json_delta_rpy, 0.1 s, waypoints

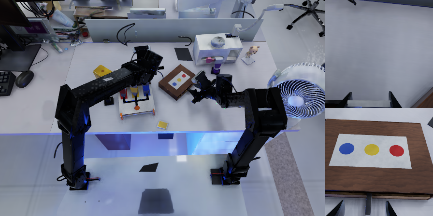R 411 -193 52, 61 59 -53, 70 -71 1, 40. L 465 45 150, 76 11 -65, 14 -99 0, 35. Camera -121 -16 832, 48 -2 -88, -3 -100 1

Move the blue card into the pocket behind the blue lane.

{"right": {"position": {"x": 0.3, "y": 0.8, "z": -0.7}, "rotation": {"roll": -0.1, "pitch": -0.2, "yaw": 0.2}, "grip": 0.57}, "left": {"position": {"x": -1.2, "y": -1.0, "z": -0.3}, "rotation": {"roll": 0.3, "pitch": 0.0, "yaw": -0.2}, "grip": 0.53}}
